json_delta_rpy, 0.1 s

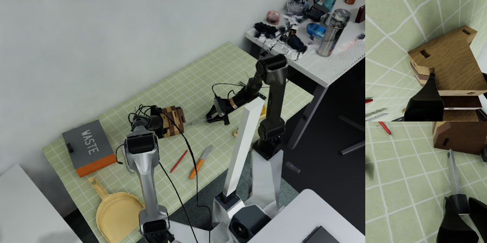R 271 -218 28, 41 61 -68, 90 -38 21, 27. L 362 -15 83, 25 -67 -70, 76 -32 57, 64. Camera -321 443 1147, 47 -39 -79, -64 -77 0

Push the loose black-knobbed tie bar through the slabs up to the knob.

{"right": {"position": {"x": 1.5, "y": 1.9, "z": -0.1}, "rotation": {"roll": -0.1, "pitch": -0.1, "yaw": 0.0}, "grip": 0.16}, "left": {"grip": 0.53}}
